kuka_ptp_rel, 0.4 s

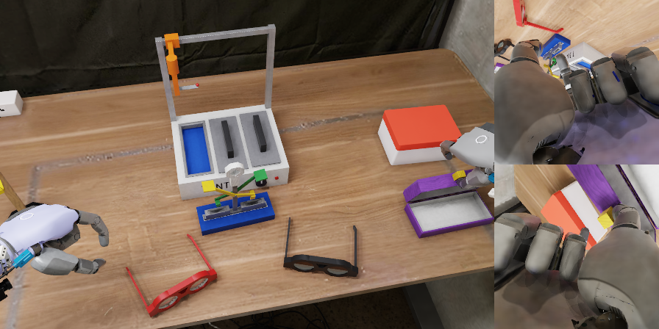R joints -80 -50 23 -109 -61 18 24, 497 -464 123, 24 -33 -91, -97 1 -26, 45, tips -66 -133 232, -64 -190 233, -30 -142 132, -9 -144 128, 10 -152 121. L joints 92 69 -24 -108 4 -26 -18, 428 260 190, -7 -41 -91, 98 -19 1, 24, tips -55 155 215, -53 188 216, -24 158 120, -4 160 116, 15 165 107. Camera 37 98 885, 59 -13 -79, -22 -98 0

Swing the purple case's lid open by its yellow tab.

R: PTP_REL {A1 13.23, A2 -4.46, A3 -10.33, A4 7.73, A5 4.19, A6 1.35, A7 5.15}
R: GRIP(43.3)
L: GRIP(26.8)
